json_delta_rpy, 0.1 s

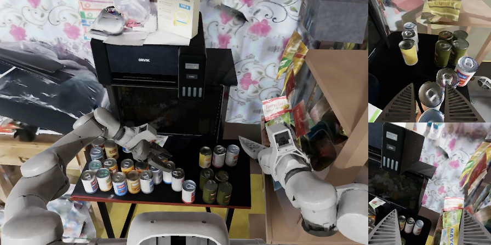R 434 -237 436, 93 5 -36, 16 -94 29, 119. L 605 43 92, 3 -71 -71, -100 -4 -1, 61. Camera -180 -1 1040, 73 -1 -68, 0 -100 2

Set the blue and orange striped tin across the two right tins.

{"left": {"position": {"x": -1.7, "y": -0.5, "z": -1.5}}}
